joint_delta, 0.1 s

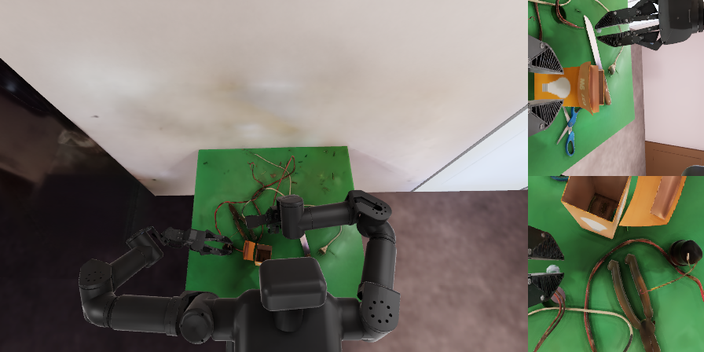R joints -78 -21 87 -121 -36 84 39, 331 41 147, -2 16 -99, 97 24 1, 15. L joints 67 94 21 -106 43 -36 -51, 236 207 182, -11 -91 -41, -99 12 0, 30. Camera 49 49 1361, 39 2 -92, 1 -100 -1

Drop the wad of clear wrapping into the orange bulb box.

R528494375509097557121495 L500500500500500500500499
